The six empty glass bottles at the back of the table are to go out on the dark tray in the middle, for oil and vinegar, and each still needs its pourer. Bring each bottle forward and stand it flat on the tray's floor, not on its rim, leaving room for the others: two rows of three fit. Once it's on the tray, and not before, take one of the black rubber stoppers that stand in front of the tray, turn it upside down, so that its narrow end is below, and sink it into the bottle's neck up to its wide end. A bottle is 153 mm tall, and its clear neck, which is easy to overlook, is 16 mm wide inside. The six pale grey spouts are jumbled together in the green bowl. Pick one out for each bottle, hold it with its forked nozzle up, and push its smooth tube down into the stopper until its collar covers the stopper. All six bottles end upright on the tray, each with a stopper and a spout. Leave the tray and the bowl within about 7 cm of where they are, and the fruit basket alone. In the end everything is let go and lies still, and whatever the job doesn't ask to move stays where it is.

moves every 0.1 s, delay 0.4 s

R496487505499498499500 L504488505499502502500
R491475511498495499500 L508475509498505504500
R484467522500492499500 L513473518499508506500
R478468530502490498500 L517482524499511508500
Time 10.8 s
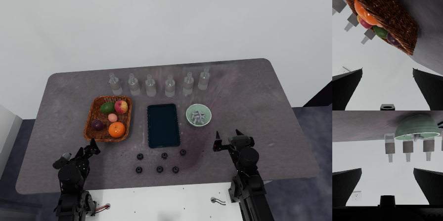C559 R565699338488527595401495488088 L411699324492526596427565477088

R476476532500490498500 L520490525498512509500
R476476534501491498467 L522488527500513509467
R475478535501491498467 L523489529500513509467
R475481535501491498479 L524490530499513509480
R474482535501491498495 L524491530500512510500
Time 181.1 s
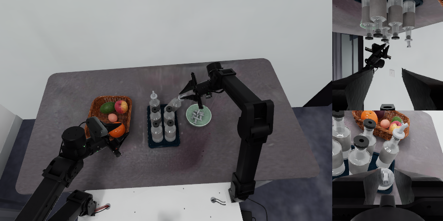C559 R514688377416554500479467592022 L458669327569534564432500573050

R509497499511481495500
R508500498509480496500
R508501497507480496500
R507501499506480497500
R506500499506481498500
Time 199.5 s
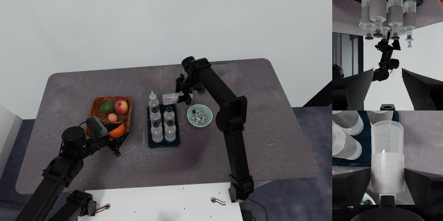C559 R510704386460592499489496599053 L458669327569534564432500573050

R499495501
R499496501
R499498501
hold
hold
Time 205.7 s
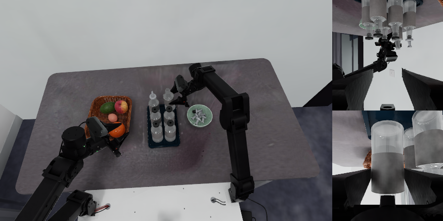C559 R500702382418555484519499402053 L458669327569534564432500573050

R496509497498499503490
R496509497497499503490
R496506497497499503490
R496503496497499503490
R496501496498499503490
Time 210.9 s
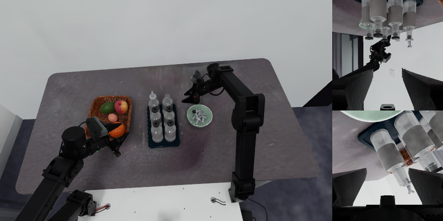C559 R519700383420559494474456414071 L458669327569534564432500573050

R510501498485517497500
R511502498486517497500
R510502498486517497500
R510502499487518497500
R510503499487518497500
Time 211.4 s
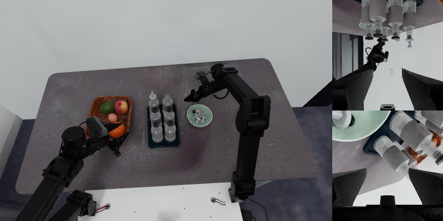C559 R524700381423564499450440437071 L458669327569534564432500573050

R510503499487518497500
R510504499487518497500
R510504499487518498500
R510505499487519498460
R510505499488519498460
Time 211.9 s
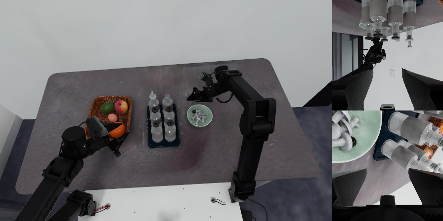C559 R529701380428569504434432468071 L458669327569534564432500573050

R510505500488519498460
R510505500489519499478
R510506500489520499490
R509506500489520499500
R509506501489520499500
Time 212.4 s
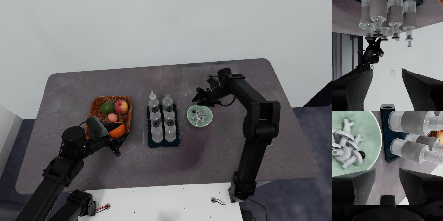C559 R533703378432573509427432504033 L458669327569534564432500573050

R510507500489520499500
R510507500489520499500
R510507500490520499500
R509506501490520500500
R510506501490521500500
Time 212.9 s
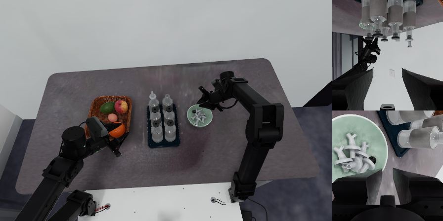C559 R537706377437576514432437539018 L458669327569534564432500573050

R510507500491521500500
R510507500491520500500
R507504502495514500500
R506504502496512499500
R507504501495513500500
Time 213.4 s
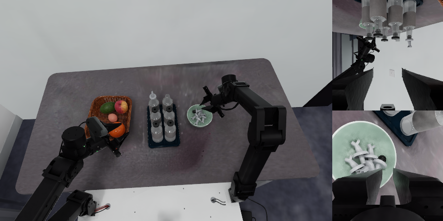C559 R541709375443580519449447568018 L458669327569534564432500573050

R507505500495513500500
R507505500495514500500
R508504501494515500500
R506503501496511499500
R504502501499506499500
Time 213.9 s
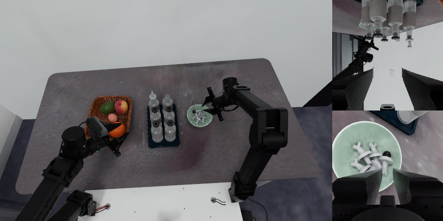C559 R543711375446581523467455583018 L458669327569534564432500573050

R502501502
R502500502
R502500502
R502500502
R501500501
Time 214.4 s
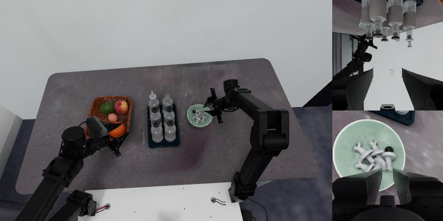C559 R545712374449582525481460590018 L458669327569534564432500573050

hold
hold
hold
hold
R500500498502495497500
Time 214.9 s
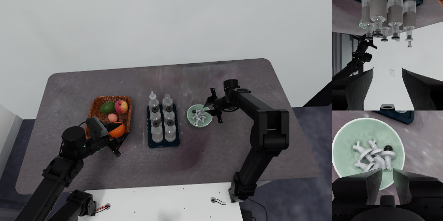C559 R545712375450583526481460590018 L458669327569534564432500573050

R500500497505489494500
R500500495507484491500
R501499495508482490500
R501499494509481490500
R501498495509480490500
R501499494508479490500
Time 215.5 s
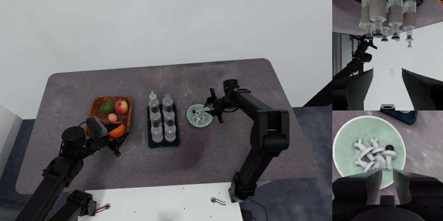C559 R546713374452584526473458586018 L458669327569534564432500573050

R501500494508479490500
R501498495508480490500
R500497496508480490500
R501498495508479490500
R501498495508479490500
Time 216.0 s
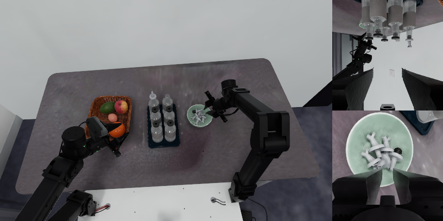C559 R546713372457587524443453568018 L458669327569534564432500573050

R501498496508479490500
R500499495507479491500
R501499494506479491500
R501499494506479491500
R500499494506478491500
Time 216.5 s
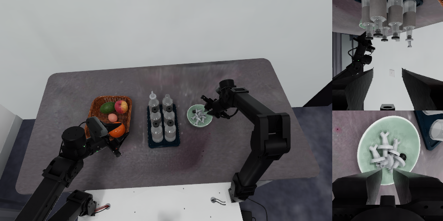C559 R547712369463590523420457541018 L458669327569534564432500573050

R500499495506478491500
R500499494505478491500
R501499494505478491500
R500498495505478492500
R500498495505478492500
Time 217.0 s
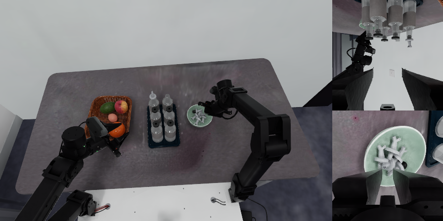C559 R547712367468593521406466509018 L458669327569534564432500573050

R500498495505478492500
R500498495505478492500
R500499495504478492500
R499499494504478492500
R499499494504478492500
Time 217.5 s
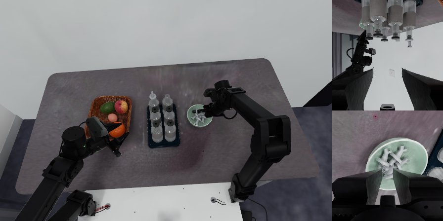C559 R548712365474595519405479475018 L458669327569534564432500573050

R499499494503477493500
R500499493502477493500
R500499493502478493500
R499498494503478493500
R499499494502477493500
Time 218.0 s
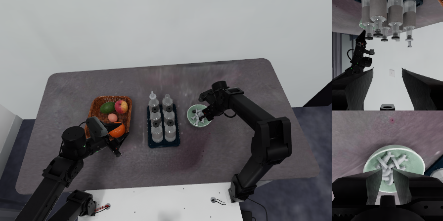C559 R548711363481596519417494444018 L458669327569534564432500573050

R499500494502477493500
R499499494502477493500
R499499494501477493500
R499499493501478493500
R499499493501478493500
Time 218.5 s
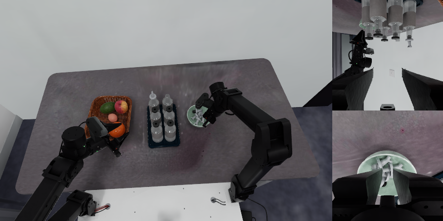C559 R549711360487598518441506420018 L458669327569534564432500573050

R499499493501477494500
R499499493500477494500
R499500493499477493500
R499500493499477493500
R499499493499478494500
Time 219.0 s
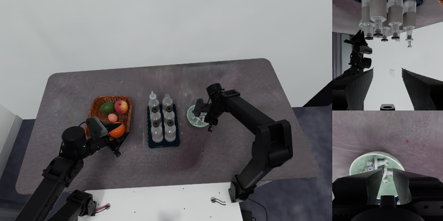C559 R549710358493598518472515405018 L458669327569534564432500573050

R499499493499478494500
R499500492499477494500
R499500492499477493500
R499500492498477493500
R499500492498477494500
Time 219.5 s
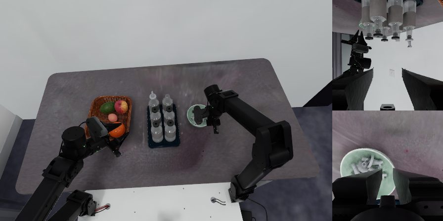C559 R550710356498598517507517402018 L458669327569534564432500573050

R499500492497478494500
R499499492498478494500
R499500492497477493500
R499500492497477493500
R499500492497477493500
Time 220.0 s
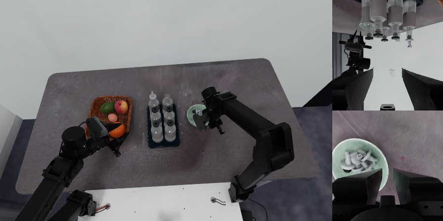C559 R550710354504598518542515410018 L458669327569534564432500573050

R500500492497479494500
R500500492496481494500
R499501493497488497500
R499501495497494499500
R499501496498498501500
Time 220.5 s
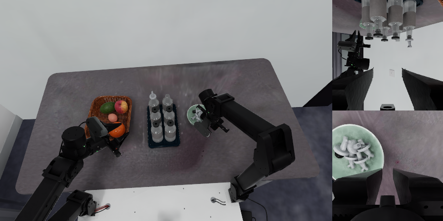C559 R550709353509598519571507429018 L458669327569534564432500573050

R499500497
R499500497
R499501497
R499500497
R499500498
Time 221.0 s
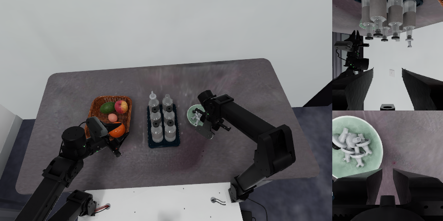C559 R550709352511597519579503439018 L458669327569534564432500573050

hold
hold
hold
hold
R489505509500500500507
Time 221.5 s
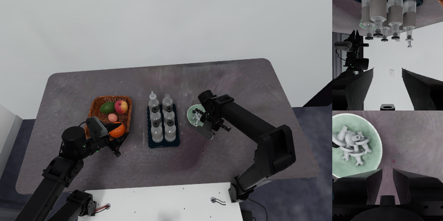C559 R550709351510598518580503440018 L458669327569534564432500573050

R478510519500500500507
R480509517
R481511518
R481514520
R479516521
R484510517
R492512511
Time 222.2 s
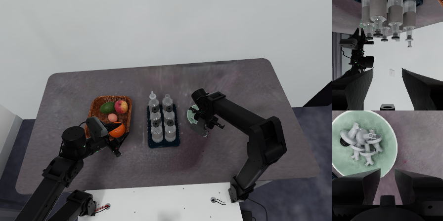C559 R544712355510598517581502441024 L458669327569534564432500573050

R498515506
R501516505
R501514504
R501511504
R501508503
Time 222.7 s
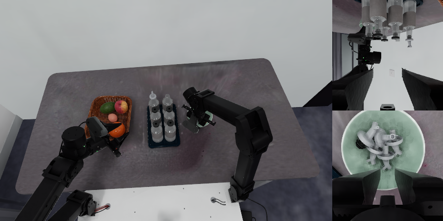C559 R537719362510598517580502441024 L458669327569534564432500573050

R501508502
R501509502
R502510502
R502510502
R501507501
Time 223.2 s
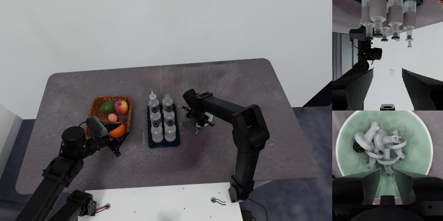C559 R537723363510598517580503440024 L458669327569534564432500573050

R501504500
R501502500500500499476
R501502500500500499476
R501502501500500499488
R500502501500500499490
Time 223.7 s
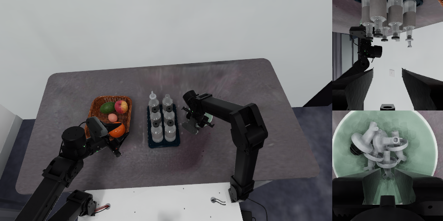C559 R537726364510598517580503440024 L458669327569534564432500573050

R500502501500500499490
R500502500500500500490
hold
hold
hold
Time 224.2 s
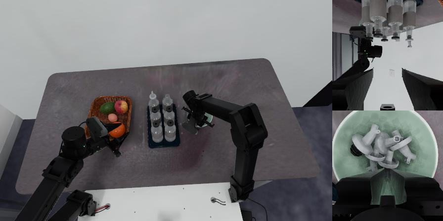C559 R538726364510598518580502440011 L458669327569534564432500573050

hold
R500497499
R499492498
R499485498
R499478498500499500490
R497460498
R496448496502499501490
R496457496504504506490
R497475497505510510490
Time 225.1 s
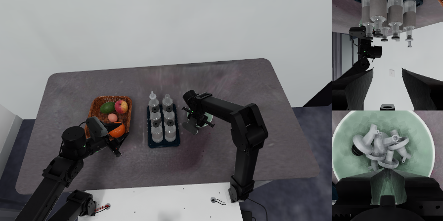C559 R538724363511598517580502440011 L458669327569534564432500573050

R495486498505514513490
R493486501507515514490
R491484503508516515490
R491484503508516516490
R490484503507515517490
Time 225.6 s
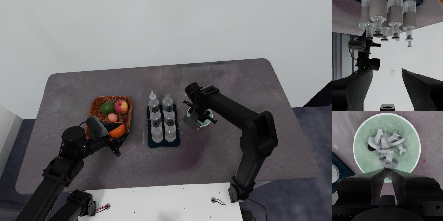C559 R536709362504598520576510436011 L458669327569534564432500573050

R490484504507515518490
R489484504507515518490
R489484504507515519490
R488483504506514519490
R487482505506513520490
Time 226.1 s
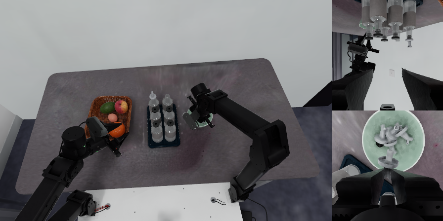C559 R533705361488595529555531423011 L458669327569534564432500573050

R487482505505512520490
R487482505505512521490
R487481505505512521490
R486480505505512522490
R486479506504511522490
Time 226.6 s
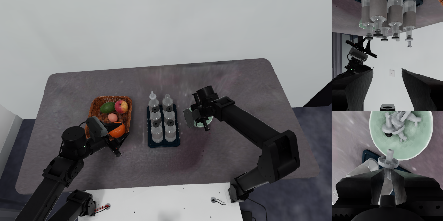C559 R529700361470587539528547416011 L458669327569534564432500573050

R486479506504510522490
R486479506503509523490
R487478505503508523490
R486477505503507524490
R486476505503506524490
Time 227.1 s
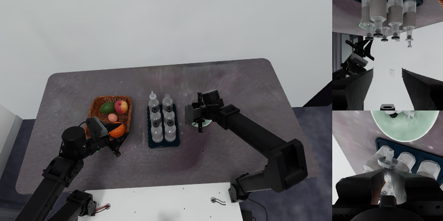C559 R524696361453574548498553415011 L458669327569534564432500573050

R485476505502505524490
R485475505502504524490
R486475505501503524490
R486475505501502524490
R485475504500500524490
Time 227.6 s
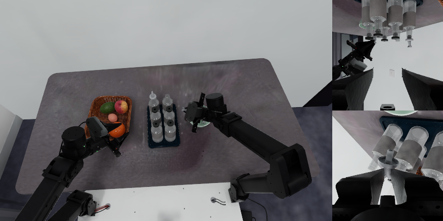C559 R518691361436556553472547416011 L458669327569534564432500573050

R485475503500499524490
R485474503500497524490
R486474503499496524490
R485473502499495523490
R485473501499494522490
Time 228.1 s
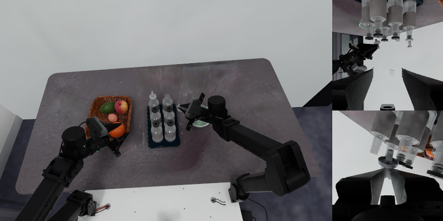C559 R511685362422534552457531415011 L458669327569534564432500573050

R484474501498492521490
R484476500498490520490
R488482500499493514490
R493488500501496509490
R496493501502498506490
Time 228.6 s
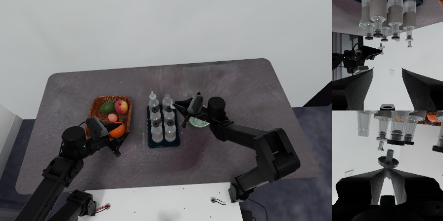C559 R504679362411510544457510410011 L458669327569534564432500573050

R496496501502498505490
R497494501502499504490
R499492501502500502490
R500491501503500502490
R500491501
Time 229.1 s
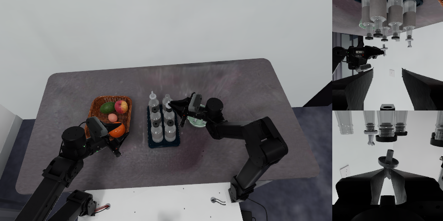C559 R500678362406498535465500406011 L458669327569534564432500573050

R500491502
R500491502
R500493502
R500495501
R500497501
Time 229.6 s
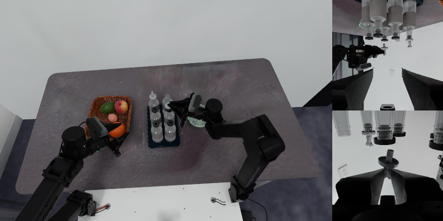C559 R500678362406496533467499406011 L458669327569534564432500573050

hold
hold
hold
hold
R500503500504501496490
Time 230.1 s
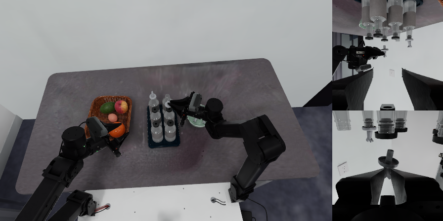C559 R500676362406494534466501406011 L458669327569534564432500573050

R501506500507501493490
R501509500510501490490
R502510500510500489490
R501507500507500493490
R501505500503500497490
R501507500
R501510500
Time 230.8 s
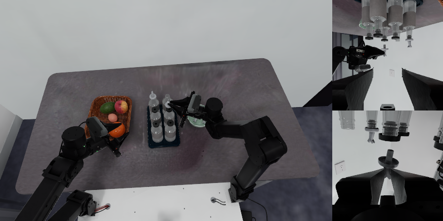C559 R500677362406498534466511407011 L458669327569534564432500573050

R501512499
R501513499
R501513499
R501513499
R501512500
